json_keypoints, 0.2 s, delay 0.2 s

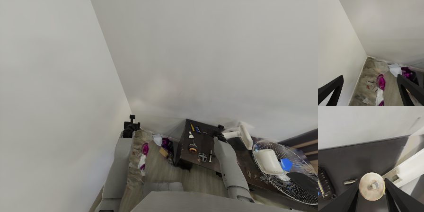R 562 -513 95, 64 -35 -68, -48 -87 0, 40. L 591 300 219, 78 10 -62, 0 -99 -16, 89. Base. Camera 158 59 958, 66 0 -75, 1 -100 0
{"right": {"points": [484.5, -470.1, 176.7, 576.2, -486.2, 95.2, 547.0, -538.9, 95.1]}, "left": {"points": [498.0, 288.0, 293.4, 591.2, 245.8, 210.3, 591.5, 353.5, 227.6]}, "base": [0.0, 0.0, 0.000]}

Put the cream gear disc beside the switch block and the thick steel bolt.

{"right": {"points": [530.9, -450.2, 169.4, 615.0, -472.6, 86.2, 607.7, -491.2, 86.2]}}
